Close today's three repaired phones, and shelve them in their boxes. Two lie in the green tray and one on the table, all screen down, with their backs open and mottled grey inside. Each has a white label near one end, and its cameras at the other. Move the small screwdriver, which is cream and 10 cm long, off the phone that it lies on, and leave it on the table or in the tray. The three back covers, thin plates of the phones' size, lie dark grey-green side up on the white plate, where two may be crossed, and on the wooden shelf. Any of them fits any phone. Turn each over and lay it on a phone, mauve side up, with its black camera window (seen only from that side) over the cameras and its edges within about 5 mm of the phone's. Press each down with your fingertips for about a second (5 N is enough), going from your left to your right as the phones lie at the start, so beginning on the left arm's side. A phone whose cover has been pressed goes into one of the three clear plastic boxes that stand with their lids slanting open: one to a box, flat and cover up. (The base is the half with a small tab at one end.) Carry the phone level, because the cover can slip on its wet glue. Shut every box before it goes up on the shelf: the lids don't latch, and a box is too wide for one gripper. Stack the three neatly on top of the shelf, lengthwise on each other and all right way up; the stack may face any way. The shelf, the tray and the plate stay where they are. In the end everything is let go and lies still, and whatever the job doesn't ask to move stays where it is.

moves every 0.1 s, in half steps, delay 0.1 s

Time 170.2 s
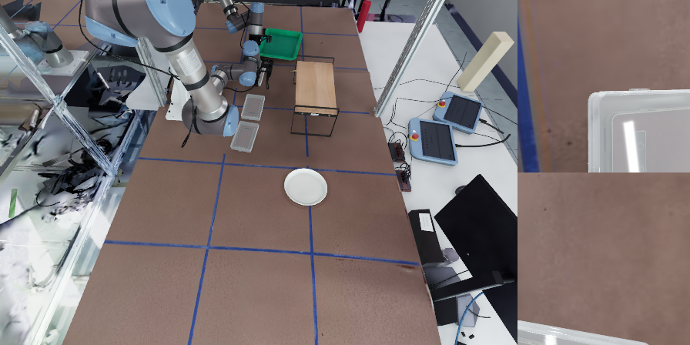C556 R493742580509590542482543412050 L486743617491590457483456412049

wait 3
R501502503 L499500497
R501504503499498502500 L498500495
R500504504 L499500493501498498500
R499506506 L499500490
R498502508500496500500 L500498488
R499500511 L498498487
R499498511 L500498488
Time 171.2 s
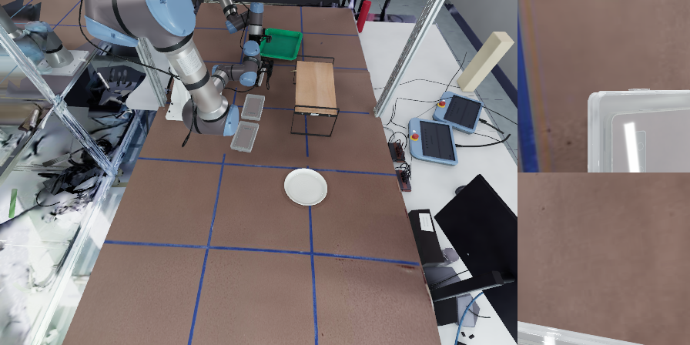C556 R493743581508590542482543411050 L486743617492590458483457411049

R498498512 L500498488
R497498510 L500498488
R498498508 L499498490
R497500505 L499498493
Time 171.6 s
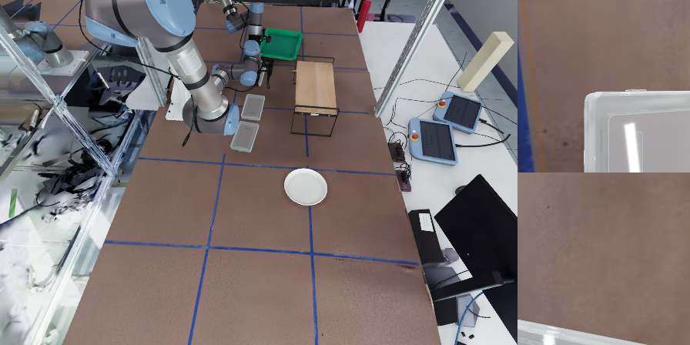C556 R493743582508590542483543411050 L486743616492590458483457411049

R497500505 L499498493
R497500505 L499498493
R497500505 L498498495
R497498505 L498498495
R497498505 L498498495
R496498503 L498498495
R496498503 L498498495
R497498505502500501500 L498498495
R497498505 L499498493497500501500
R497498505 L499498493
R497498505 L499498493
R497498505 L499496493
